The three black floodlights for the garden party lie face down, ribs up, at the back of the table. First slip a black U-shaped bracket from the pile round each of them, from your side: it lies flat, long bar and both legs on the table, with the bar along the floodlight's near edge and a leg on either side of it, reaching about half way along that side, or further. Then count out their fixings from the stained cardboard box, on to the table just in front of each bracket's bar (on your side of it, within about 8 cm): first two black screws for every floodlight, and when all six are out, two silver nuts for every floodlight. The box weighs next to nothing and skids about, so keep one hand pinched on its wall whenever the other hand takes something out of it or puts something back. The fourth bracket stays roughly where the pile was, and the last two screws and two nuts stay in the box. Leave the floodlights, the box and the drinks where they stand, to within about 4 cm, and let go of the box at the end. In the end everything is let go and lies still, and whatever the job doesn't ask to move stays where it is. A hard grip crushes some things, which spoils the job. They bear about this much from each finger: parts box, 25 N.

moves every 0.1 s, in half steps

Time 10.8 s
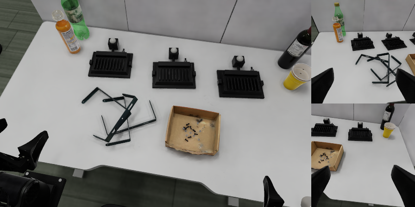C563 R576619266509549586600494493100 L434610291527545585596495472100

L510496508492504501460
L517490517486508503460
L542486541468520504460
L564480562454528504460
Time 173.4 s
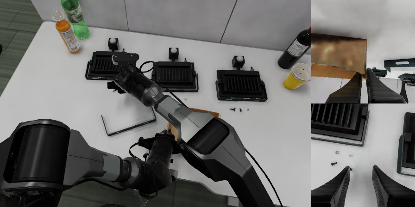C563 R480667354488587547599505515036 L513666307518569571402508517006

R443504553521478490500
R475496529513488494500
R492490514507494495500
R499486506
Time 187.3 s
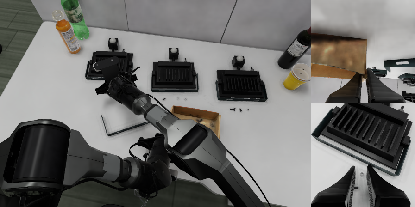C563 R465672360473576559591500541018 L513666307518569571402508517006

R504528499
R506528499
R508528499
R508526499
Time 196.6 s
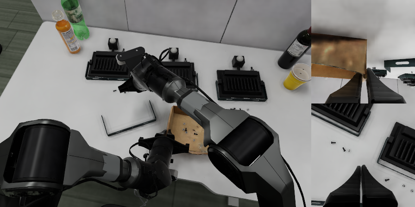C563 R494652344484591539592499540000 L513666307518569571402508517006

R500500500500500500500
R500500500500500500500
R489502498
R509500484
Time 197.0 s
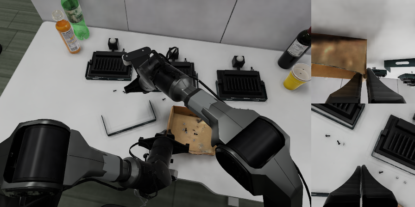C563 R496652343485591538592498540000 L513666307518569571402508517006

R508496490
R507496493
R507498493
R507498493
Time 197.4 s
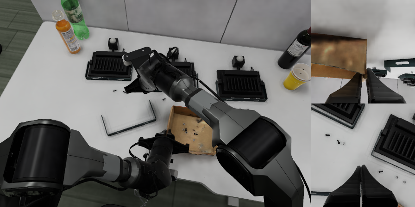C563 R496652343485592537592498540000 L513666307518569571402508517006

R505498493
R503498495
hold
hold
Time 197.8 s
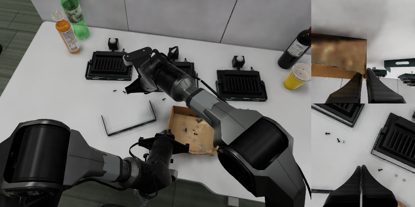C563 R497651342485592537592499540000 L513666307518569571402508517006

hold
hold
R481512509500504500536
R461524521500506502536
R426554540503512504522
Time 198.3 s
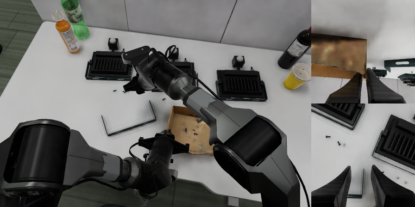C563 R495652344485592537592499539031 L513666307518569571402508517006

R401582550503518504505
R410584543502516502500
R432574529500512502500
R464544517500508500500
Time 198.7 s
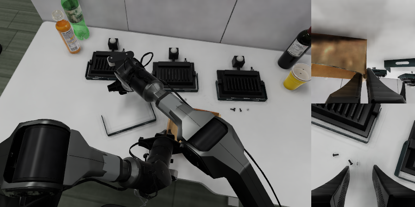C563 R481666351487592538595501531036 L513666307518569571402508517006

R483518509
R492504503
R494502501
R494504501
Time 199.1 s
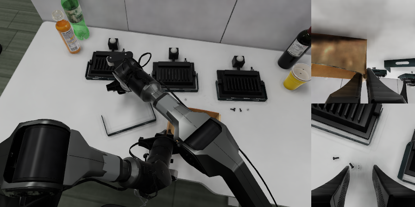C563 R480667352487592538596501529036 L513666307518569571402508517006

R494504501
R494504501
R496504499
hold
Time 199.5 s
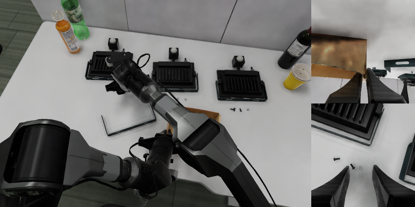C563 R479667352488591539596500529036 L513666307518569571402508517006

hold
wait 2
R500506500500500500495
R500514500500500500495
R498524500500500500492
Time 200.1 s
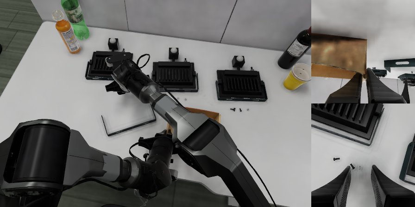C563 R479668352488591539596500529030 L513666307518569571402508517006

R496534501500498500492
R494534501500498500492
R496530501502498500492
R496522501502500502492
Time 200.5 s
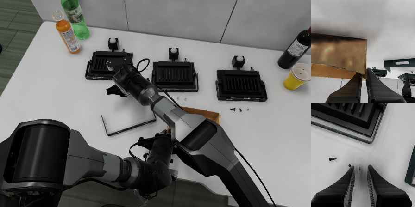C563 R479673352489592539596500529018 L513666307518569571402508517006

R496516501502500502492
R496512503500500502495
R496510501
R496508501
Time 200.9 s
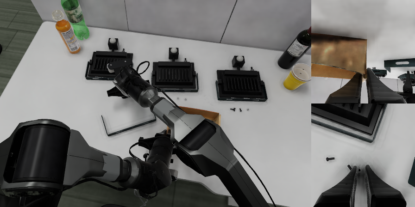C563 R479676352489592539596499529012 L513666307518569571402508517006

R496504503
R496500503
R494498503
R496498503
R496498503
R496498503
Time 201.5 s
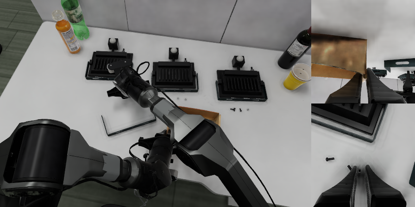C563 R479676352489591539596500529012 L513666307518569571402508517006

hold
hold
hold
hold
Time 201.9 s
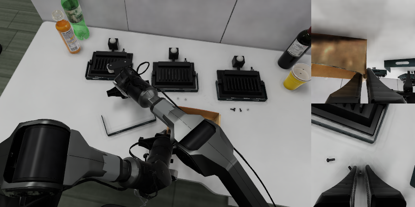C563 R479676352488591539596500529012 L513666307518569571402508517006

hold
R500502500
R500504500
hold
hold
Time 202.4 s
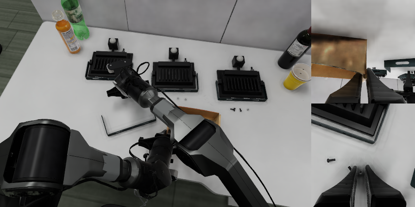C563 R479676352488591539596500530012 L513666307518569571402508517006

hold
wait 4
R500502500500500500495
R500504500500500500495
R502504500500500500495
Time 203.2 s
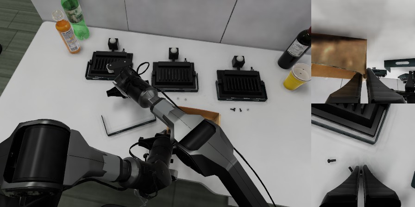C563 R478676352487591540595501530004 L513666307518569571402508517006

R502502500500500500495
R502502498
R502502498
hold
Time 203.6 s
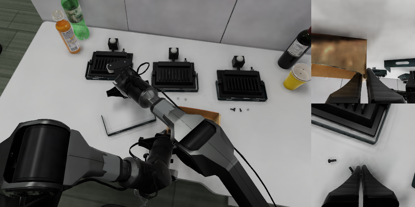C563 R478676352487591540595501530002 L513666307518569571402508517006

R502502500500500498506
R502504500
R502494500
R502486500
R504462499
R502438500
R500426502
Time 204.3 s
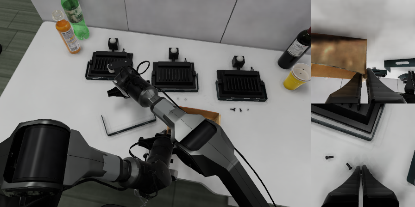C563 R480674351490592538596499528002 L513666307518569571402508517006

R495420505
R491436508505498505500
R491454506505498505500
R493468505505498503500
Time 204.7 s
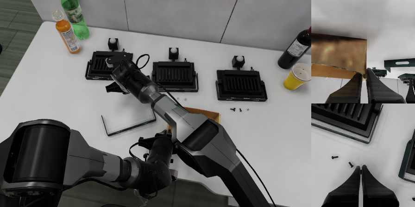C563 R480668351490592538596499528002 L513666307518569571402508517006

R493474505505498503500
R493474505505498503500
R491472506505498505500
R493474505505498503500
R492480503
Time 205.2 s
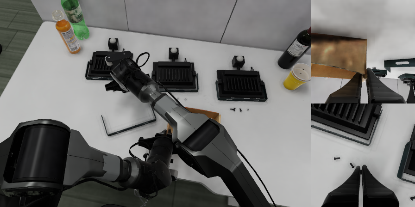C563 R479666352489591539596500529002 L513666307518569571402508517006

R496490503
R498498498
hold
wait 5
R515494491496500499500
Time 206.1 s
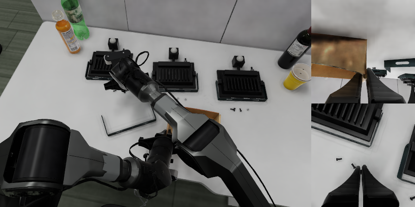C563 R479665352488591540596500529002 L513666307518569571402508517006

R529484482494500499500
R566468462487500496500
R594454448481500495500
R619450442479500494500
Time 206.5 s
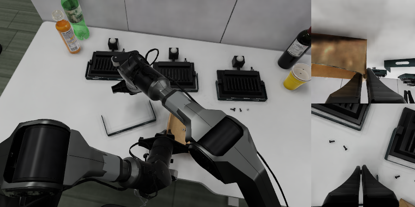C563 R489658344491595531595499530002 L513666307518569571402508517006

R633450435477502494500
R639462428474502492500
R642472421470500491500
R640500420470500489500
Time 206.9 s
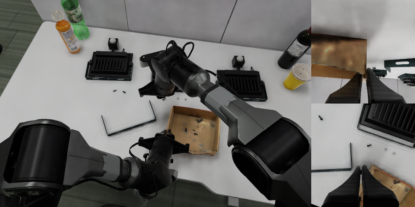C563 R512649332495598518595500530002 L513666307518569571402508517006

R636524418470500489500
R619568429474500491500
R603602439476500492500
R570614461485500497500
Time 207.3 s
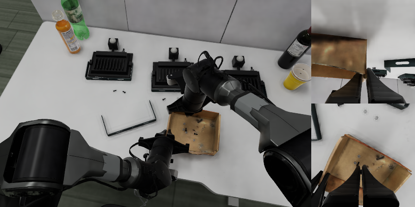C563 R532659320501600503595498530002 L513666307518569571402508517006

R545614478492500499500
R521592492
R511574496
R506550499
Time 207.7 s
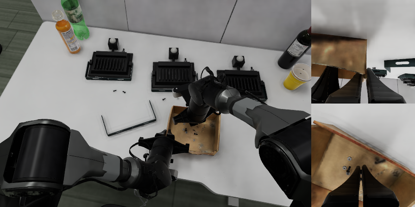C563 R535671318501600501595499531002 L513666307518569571402508517006

R506534499
R506524499
R506520497
R507518495
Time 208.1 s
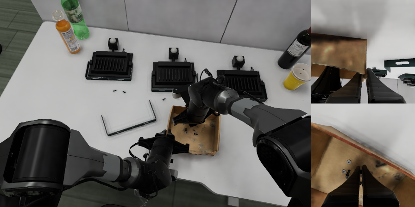C563 R535673318500600502595499531002 L513666307518569571402508517006

R507518495
R507518495
R506514497
R504508497
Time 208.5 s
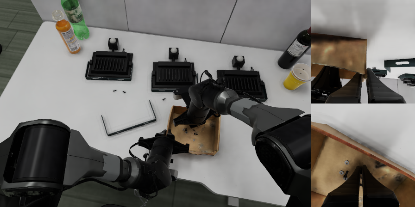C563 R536675318501600501595499530002 L513666307518569571402508517006

hold
hold
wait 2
R500500500500500500514
R500500500500500500512
